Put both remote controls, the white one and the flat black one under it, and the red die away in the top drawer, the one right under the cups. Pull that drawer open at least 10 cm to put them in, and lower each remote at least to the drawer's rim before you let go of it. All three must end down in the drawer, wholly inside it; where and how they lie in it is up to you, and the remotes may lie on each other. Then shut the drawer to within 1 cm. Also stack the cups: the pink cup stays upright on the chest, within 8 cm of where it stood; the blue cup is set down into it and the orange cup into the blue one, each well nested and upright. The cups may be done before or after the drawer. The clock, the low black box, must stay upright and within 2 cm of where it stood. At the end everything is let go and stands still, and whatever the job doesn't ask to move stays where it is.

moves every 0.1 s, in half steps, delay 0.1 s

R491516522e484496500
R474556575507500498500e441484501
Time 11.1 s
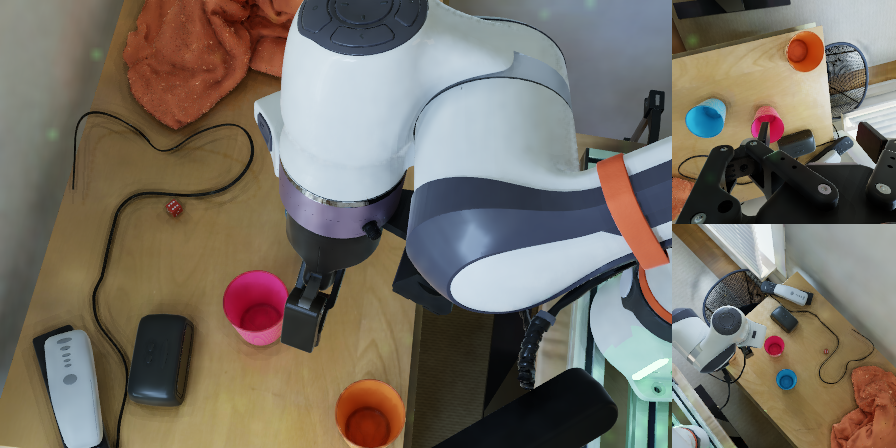C563 R497673319492599489467487406088e616572328

R457612651512498495500e381474507
R457668718516494490500e326472522
R470642676511494491500e347478522
R490660678509492487500e333490542
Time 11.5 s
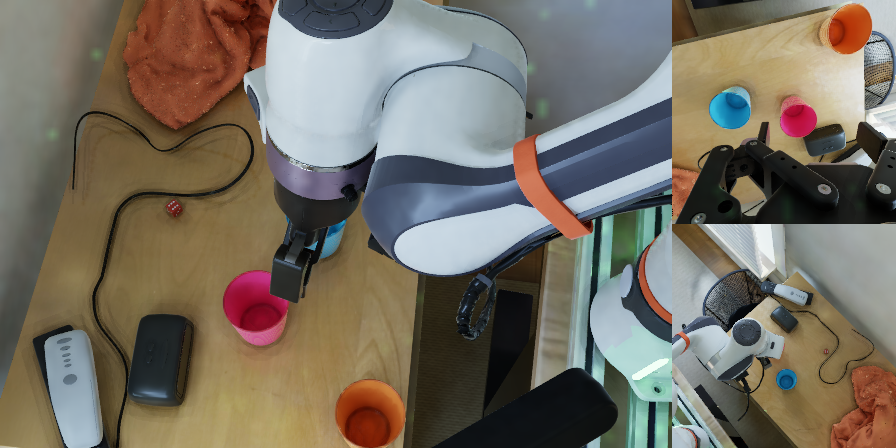C563 R493686339493600495467493406088e605570329

R504650661511490488500e345502552
R510622634508490491500e374508549
R507580589505492494500e417508536
R499538544503494497500
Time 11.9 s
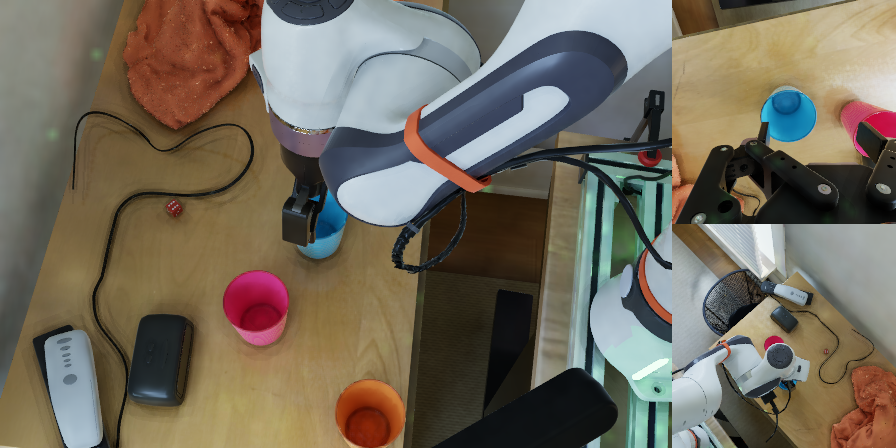C563 R495706360499600499469499405088e586569335

R487506518504494501500
R484490510503494503500
R485488508503496503500
R488490508
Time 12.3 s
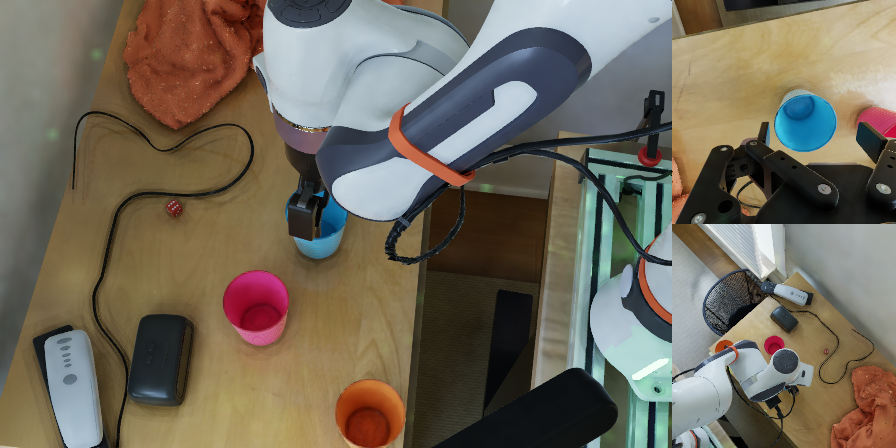C563 R496712364501600499470500405088e580570337

R492492506
R496494504
R499498501
R501498501
